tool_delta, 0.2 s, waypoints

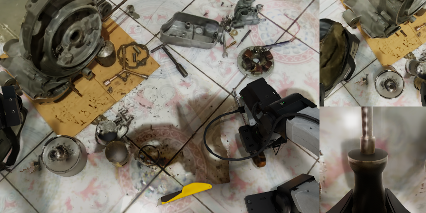R 255 818 184, 2 100 -3, 97 -1 24, 30. L -314 548 194, -8 88 47, 99 0 17, 98. Camera 862, 0 94 33, 100 0 0

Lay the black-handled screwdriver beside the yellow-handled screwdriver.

R497504517501502509486 L500500500
